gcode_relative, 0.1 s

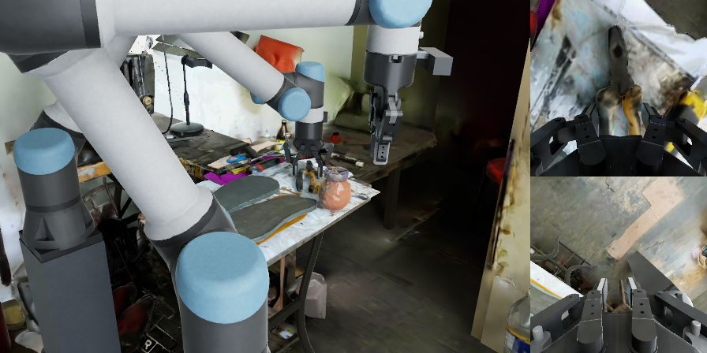R 322 -304 304, -4 1 -100, -68 -73 1, 26. L 638 143 29, 0 0 -100, 61 -79 0, 53. Camera -329 -755 596, 61 68 -40, 74 -67 0

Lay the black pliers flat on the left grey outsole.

T1 G91 G1 X0.0 Y0.0 Z0.0 A0.0 B0.0 C0.0 S26.3
T2 G91 G1 X-0.2 Y0.1 Z6.0 A0.0 B0.0 C0.0 S12.8
